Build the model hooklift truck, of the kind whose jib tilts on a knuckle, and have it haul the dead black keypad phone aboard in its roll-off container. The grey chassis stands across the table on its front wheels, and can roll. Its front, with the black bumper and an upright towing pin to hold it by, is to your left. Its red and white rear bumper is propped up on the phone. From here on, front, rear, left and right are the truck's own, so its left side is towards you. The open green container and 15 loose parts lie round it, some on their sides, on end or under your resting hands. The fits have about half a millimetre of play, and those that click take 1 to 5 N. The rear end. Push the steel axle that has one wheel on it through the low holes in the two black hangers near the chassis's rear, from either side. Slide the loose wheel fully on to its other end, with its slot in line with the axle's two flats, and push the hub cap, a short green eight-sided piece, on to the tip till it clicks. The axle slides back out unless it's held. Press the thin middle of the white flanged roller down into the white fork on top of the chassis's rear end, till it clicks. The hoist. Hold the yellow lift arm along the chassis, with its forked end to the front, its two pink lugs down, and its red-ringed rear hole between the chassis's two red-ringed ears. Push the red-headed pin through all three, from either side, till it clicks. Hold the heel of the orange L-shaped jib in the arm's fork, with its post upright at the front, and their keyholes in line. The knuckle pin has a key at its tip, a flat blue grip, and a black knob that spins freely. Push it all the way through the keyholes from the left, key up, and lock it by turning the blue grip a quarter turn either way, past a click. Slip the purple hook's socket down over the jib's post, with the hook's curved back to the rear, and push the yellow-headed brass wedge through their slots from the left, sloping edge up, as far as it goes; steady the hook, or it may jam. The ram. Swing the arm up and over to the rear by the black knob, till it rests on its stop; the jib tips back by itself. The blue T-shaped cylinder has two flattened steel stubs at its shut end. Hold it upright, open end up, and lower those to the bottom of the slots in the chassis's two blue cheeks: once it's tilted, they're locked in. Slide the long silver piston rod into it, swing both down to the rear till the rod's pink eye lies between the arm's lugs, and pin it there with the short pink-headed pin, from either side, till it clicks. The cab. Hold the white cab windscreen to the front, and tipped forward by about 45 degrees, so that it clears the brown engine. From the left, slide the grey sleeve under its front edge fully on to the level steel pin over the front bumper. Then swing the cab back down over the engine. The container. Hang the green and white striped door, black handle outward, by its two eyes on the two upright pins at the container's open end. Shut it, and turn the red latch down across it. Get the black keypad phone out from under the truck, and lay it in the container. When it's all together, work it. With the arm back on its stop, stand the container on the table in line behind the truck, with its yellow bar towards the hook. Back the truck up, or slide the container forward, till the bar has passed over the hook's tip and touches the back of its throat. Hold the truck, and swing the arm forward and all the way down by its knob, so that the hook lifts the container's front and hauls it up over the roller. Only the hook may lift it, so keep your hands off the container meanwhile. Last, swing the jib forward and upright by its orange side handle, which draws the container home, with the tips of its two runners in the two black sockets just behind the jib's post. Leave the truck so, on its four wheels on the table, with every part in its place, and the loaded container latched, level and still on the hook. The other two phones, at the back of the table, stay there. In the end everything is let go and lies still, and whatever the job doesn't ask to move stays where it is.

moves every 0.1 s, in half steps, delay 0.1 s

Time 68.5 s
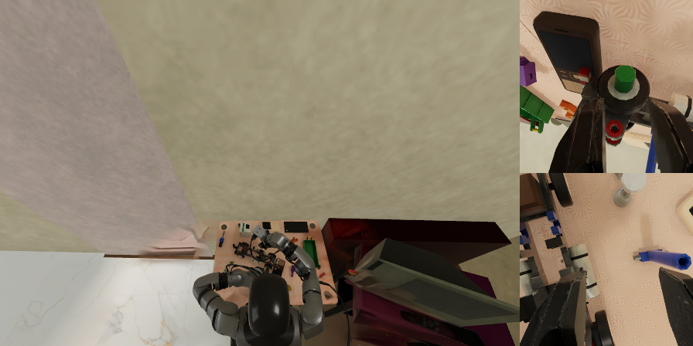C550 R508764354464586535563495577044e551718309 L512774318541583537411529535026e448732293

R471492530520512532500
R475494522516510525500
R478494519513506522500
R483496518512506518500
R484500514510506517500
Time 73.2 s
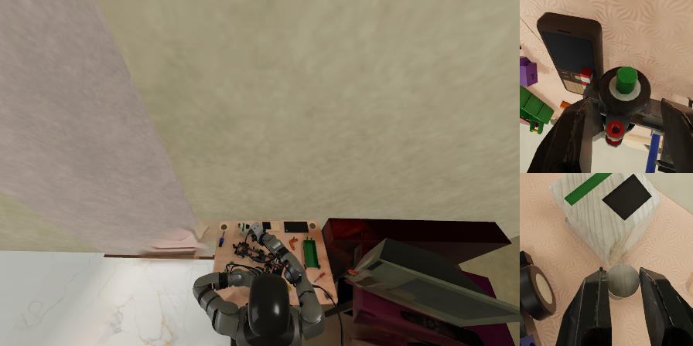C550 R497773367449569551571501570019e543724306 L513773318541585533410533527064e449731294

R516442502 L503482513466472495509
R534438503510494503490 L503484511470474496500
R548454498515490506490 L501486511472476497500
R553462502519488507490 L501488511476480498500
R551460501524484504490 L501488513475478500500
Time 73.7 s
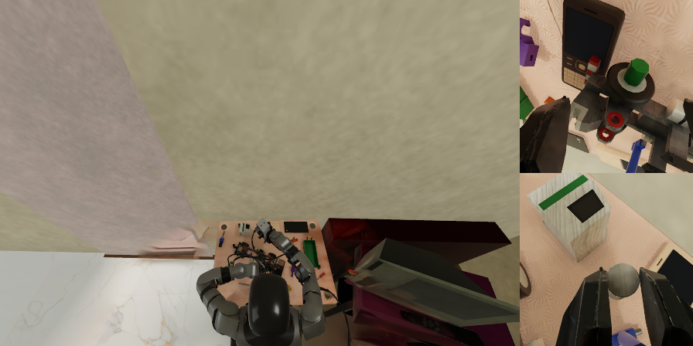C550 R509763369448564556568493573019e556723305 L514770319538590520408538504069e452731297

R553458504527484501490 L503486511475478500500
R555462504527486499490 L503486511478478498500
R556462501528486497490 L503486513478476498500
R563460498531484494490 L503484513475474500500
R552466500526488495490 L503486513480478499500
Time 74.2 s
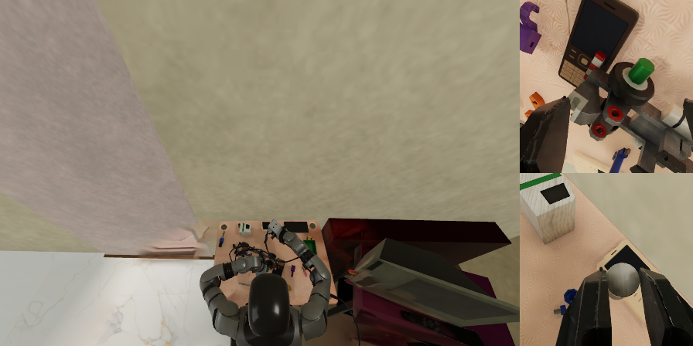C550 R522757369444555562561477576019e568723301 L515768320537593510409538485069e455730300

R549466495527486491490 L501484513476476498500
R558466491531486486490 L502482515473474499500
R547472494524490488490 L503484513480480499500
R540474490523490485490 L503486513480478499500e506476516
R548474484526488482490 L503484513475474500500e507472519
